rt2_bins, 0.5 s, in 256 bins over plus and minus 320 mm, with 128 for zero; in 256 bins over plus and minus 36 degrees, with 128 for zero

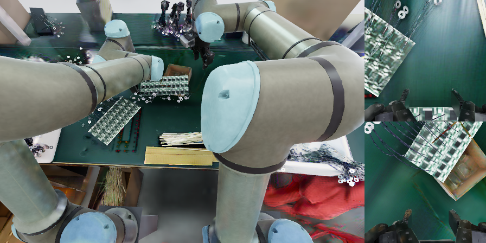R 666 -46 137, 0 -2 -100, 81 58 -1, 59. L 603 248 37, 0 0 -100, 100 5 0, 65. Camera 63 2 761, 44 3 -90, 3 -100 -2

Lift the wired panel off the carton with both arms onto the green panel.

0 128 128 126 128 128 128 81 129 121 128 128 128 128 66
